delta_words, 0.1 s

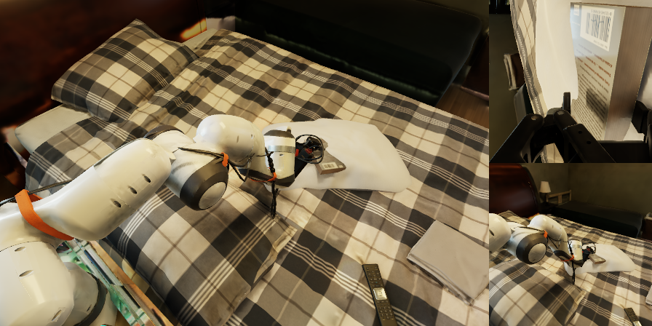R 289 858 759, 84 46 30, -43 89 -15, 58. Camera 1230, 0 77 64, 100 0 0

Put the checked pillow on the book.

R left 37 up 40 near 22 cw 2 tipright 1 close 1
